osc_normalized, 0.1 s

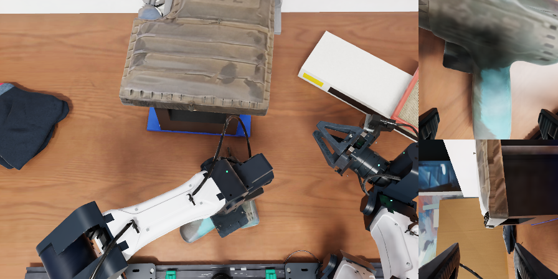R 293 -209 210, 68 73 -9, -7 -6 -100, 42. L 154 1 81, 0 -1 -100, -87 -49 0, 78. Camera 20 31 898, 35 -1 -94, -1 -100 1

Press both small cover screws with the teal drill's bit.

[0.000, 0.000, 0.000, 0.000, 0.000, 0.000, 0.11, 0.001, -0.004, -0.059, 0.000, -0.004, 0.000, -0.63]
